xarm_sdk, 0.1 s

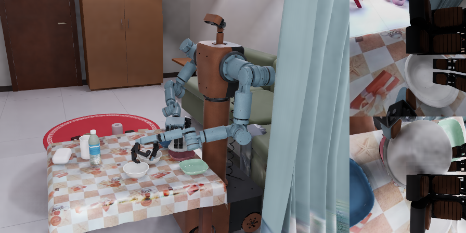R 259 84 92, -14 2 -99, -75 -65 9, 98, tips -70 -50 120, -99 -161 117, -75 -173 114, -14 -81 61, 5 -92 53. L 507 205 75, -1 42 -91, 100 -1 -2, 50, tips -74 74 107, -80 134 114, -57 146 113, -12 82 61, 8 92 54. Camera 905 1736 894, -32 -88 -34, -94 34 0
right.set_servo_cartesian([258.7, 84.1, 91.7, 174.6, 6.2, -49.5])
right.set_gripper_position(573)
right.move_thumb(-69.6, -50.1, 120.0)
right.move_index(-99.0, -161.1, 117.2)
right.move_middle(-74.9, -172.7, 113.9)
right.move_ring(-14.1, -81.4, 61.2)
right.move_little(5.3, -92.2, 53.0)
left.set_servo_cartesian([507.3, 204.8, 75.4, -178.6, -24.9, 88.8])
left.set_gripper_position(290)
left.move_thumb(-73.7, 74.3, 107.5)
left.move_index(-80.0, 134.1, 114.2)
left.move_middle(-57.0, 145.9, 112.8)
left.move_ring(-12.1, 82.5, 61.4)
left.move_little(8.3, 92.0, 54.3)

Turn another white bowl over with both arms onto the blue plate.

right.set_servo_cartesian([258.9, 85.0, 70.5, 175.0, 6.1, -49.3])
right.set_gripper_position(311)
right.move_thumb(-70.4, -50.2, 120.2)
right.move_index(-99.4, -161.8, 117.0)
right.move_middle(-75.2, -173.3, 113.8)
right.move_ring(-14.1, -81.2, 60.7)
right.move_little(5.3, -92.2, 52.8)
left.set_servo_cartesian([506.4, 203.5, 44.8, -174.4, -27.7, 87.3])
left.set_gripper_position(295)
left.move_thumb(-73.3, 75.2, 106.7)
left.move_index(-79.7, 133.4, 114.1)
left.move_middle(-56.8, 145.3, 112.7)
left.move_ring(-12.0, 82.4, 61.1)
left.move_little(8.3, 91.8, 53.9)
